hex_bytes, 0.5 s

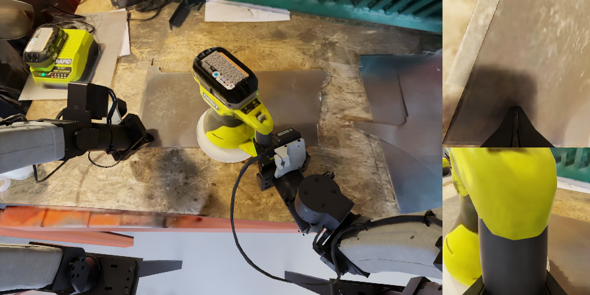R 70 455 224, -38 16 91, 92 -5 39, 31. L -212 542 282, 36 84 40, 76 -52 39, 0. Camera 559, -4 91 42, 100 4 0

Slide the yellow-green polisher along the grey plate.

7F6ACA8D378E81C7CFFFF800800800800800800FFF
